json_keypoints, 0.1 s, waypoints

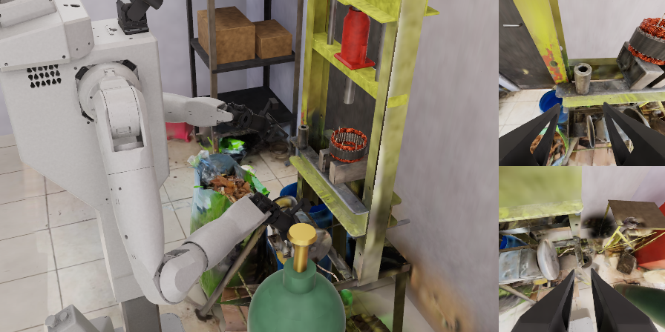R 526 -218 920, 72 -17 -67, -20 -98 4, 26. L 622 175 1073, 88 -7 -47, -9 -100 0, 68. Base. Camera -177 -1456 2160, 31 76 -56, 92 -38 0
{"right": {"points": [439.6, -197.4, 1001.2, 530.3, -195.4, 919.4, 521.4, -240.1, 921.1]}, "left": {"points": [516.2, 184.3, 1130.0, 617.8, 131.7, 1073.1, 625.3, 219.0, 1073.3]}, "base": [0.0, 0.0, 0.000]}

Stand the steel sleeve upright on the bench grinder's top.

{"right": {"points": [439.8, -197.7, 1001.4, 529.4, -195.5, 918.4, 520.8, -240.0, 920.3]}, "left": {"points": [545.8, 181.1, 1112.4, 648.2, 128.6, 1056.2, 655.2, 217.8, 1056.8]}, "base": [-1.0, -0.1, 0.002]}
